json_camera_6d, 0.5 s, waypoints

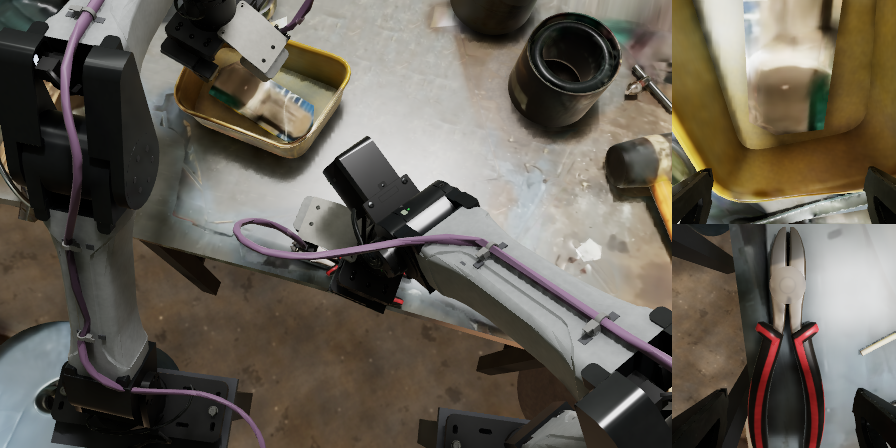R 29 46 750, -22 19 96, 36 -89 26, 64. L -146 -223 785, -5 25 97, -51 83 -24, 78. Camera 785, 0 -27 -96
{"right": {"position": [0.029, 0.046, 0.750], "rotation": [-0.906, -0.403, -0.130, 0.360, -0.895, 0.265], "gripper": 0.064}, "left": {"position": [-0.146, -0.223, 0.785], "rotation": [0.860, 0.503, -0.085, -0.508, 0.828, -0.238], "gripper": 0.078}}

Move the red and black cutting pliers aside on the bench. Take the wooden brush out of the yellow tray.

{"right": {"position": [0.027, 0.056, 0.778], "rotation": [-0.898, -0.418, -0.140, 0.375, -0.891, 0.256], "gripper": 0.064}, "left": {"position": [-0.142, -0.200, 0.845], "rotation": [0.860, 0.503, -0.084, -0.507, 0.829, -0.237], "gripper": 0.078}}
